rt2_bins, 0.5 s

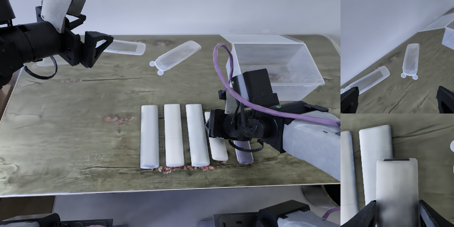R 254 -151 59, 37 21 -90, -5 -97 -25, 42. L 399 140 263, 72 -58 -38, -66 -74 -11, 80. Camera 34 0 557, 47 -5 -88, -4 -100 3

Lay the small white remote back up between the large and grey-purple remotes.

0 126 124 113 108 116 134 174 134 134 130 130 139 138 26
